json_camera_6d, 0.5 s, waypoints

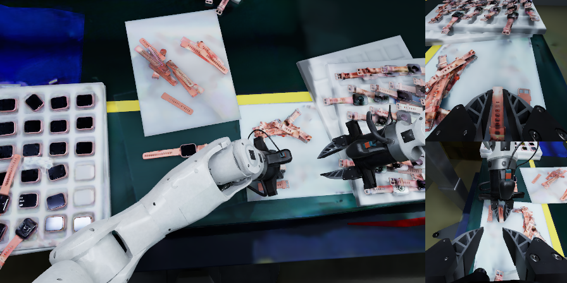R 264 54 749, -61 32 72, -16 -95 28, 36. L 179 69 867, 58 11 81, 20 94 -28, 18. Camera 851, 6 -29 -95
{"right": {"position": [0.264, 0.054, 0.749], "rotation": [-0.774, -0.057, -0.631, -0.160, -0.946, 0.282], "gripper": 0.036}, "left": {"position": [0.179, 0.069, 0.867], "rotation": [0.787, -0.325, -0.524, 0.204, 0.939, -0.276], "gripper": 0.018}}

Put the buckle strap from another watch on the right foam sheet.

{"right": {"position": [0.264, 0.054, 0.749], "rotation": [-0.774, -0.057, -0.631, -0.159, -0.947, 0.280], "gripper": 0.036}, "left": {"position": [0.181, 0.069, 0.865], "rotation": [0.787, -0.326, -0.523, 0.204, 0.939, -0.278], "gripper": 0.032}}
